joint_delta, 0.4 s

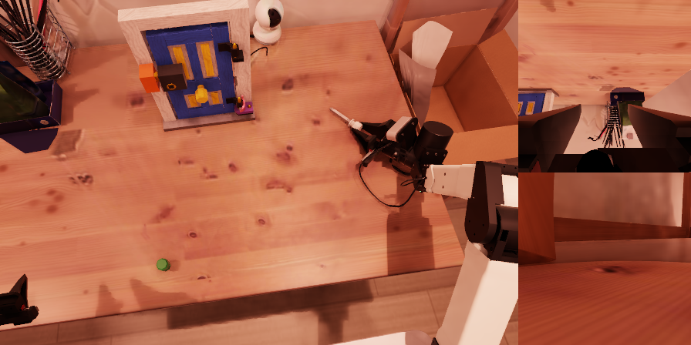R joints -17 138 74 38 -50 -21, 555 -334 14, 77 57 -29, -59 81 2, 24. L joints 38 54 39 -30 28 25, 269 402 171, 77 1 -64, 0 100 1, 56. Camera 152 -4 752, 40 -7 -91, -16 -99 0

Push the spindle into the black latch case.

R527371451439540564476 L500500500500500500499
